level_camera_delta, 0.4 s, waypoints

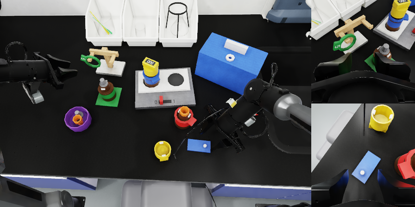R 141 639 220, -45 86 -23, -47 -1 88, 56. L -304 531 430, 60 61 51, 65 0 -76, 41. Camera 697, -4 87 48, 100 4 0

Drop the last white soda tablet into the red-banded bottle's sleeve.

R500502500501500499498 L500500500500499500501
